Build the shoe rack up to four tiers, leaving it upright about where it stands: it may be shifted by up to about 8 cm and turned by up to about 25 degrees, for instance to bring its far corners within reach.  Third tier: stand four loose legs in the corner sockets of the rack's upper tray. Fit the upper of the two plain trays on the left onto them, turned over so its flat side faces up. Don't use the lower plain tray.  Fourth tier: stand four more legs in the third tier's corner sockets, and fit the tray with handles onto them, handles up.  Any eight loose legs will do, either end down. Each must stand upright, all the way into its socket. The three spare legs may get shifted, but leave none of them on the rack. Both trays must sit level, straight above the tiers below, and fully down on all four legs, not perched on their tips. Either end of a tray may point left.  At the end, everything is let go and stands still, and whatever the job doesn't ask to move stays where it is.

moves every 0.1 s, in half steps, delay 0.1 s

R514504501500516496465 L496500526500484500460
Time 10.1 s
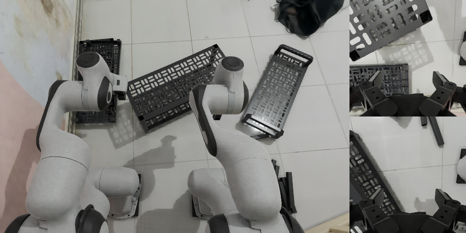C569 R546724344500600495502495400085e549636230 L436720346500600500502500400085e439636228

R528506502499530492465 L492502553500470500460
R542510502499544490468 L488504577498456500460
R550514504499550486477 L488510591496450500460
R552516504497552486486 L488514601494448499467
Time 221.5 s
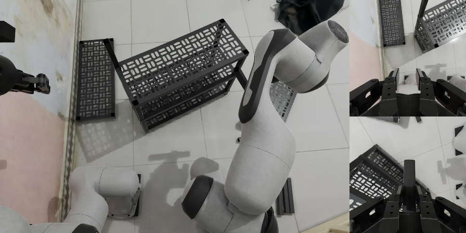C569 R569678351467594507474498403021e535632243 L423611308500596528600500502030e435639221

R423456512507474517490
R417458511508474519490
R403454512508472521490
R422460506507476517490
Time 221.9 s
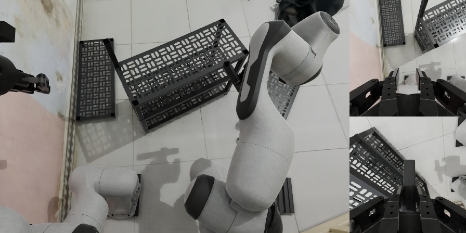C569 R558675355460592505482497402021e536632244 L423611308500596528600500502030e435639221

R420460505508476519490
R414460503508474519490
R402458502506472524490
R422462498505476518490
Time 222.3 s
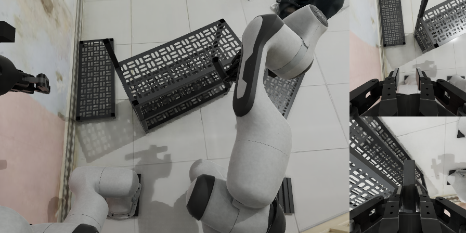C569 R547673357454589502491497400021e538631245 L423611308500596528600500502030e435639221

R419462497506476520490
R415462495506474520490
R401460494506472524490
R423464492508476519490
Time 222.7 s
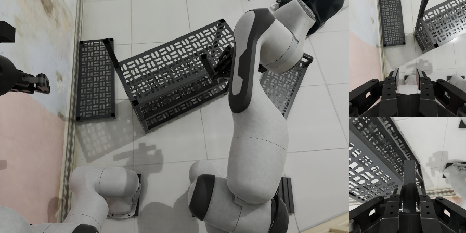C569 R535670359448585497499497400021e539631247 L423611308500596528600500502030e435639221

R421466487506476520490
R416466483506476520490
R404464480504472522490
R422468480505476518490
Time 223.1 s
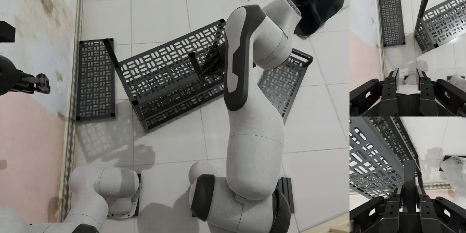C569 R524669359442581493508496400021e540630248 L423611308500596528600500502030e435639221

R420468479506476520490
R418468477504476522490
R406466476504474524490
R426470478506476520490
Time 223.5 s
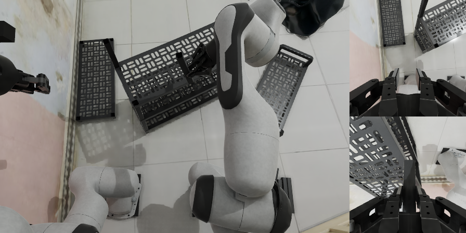C569 R512668357438577487516496401021e540630249 L423611308500596528600500502030e435639221

R423472472506476520490
R419470469504476520490
R409470463504474522490
R429472468504478520490
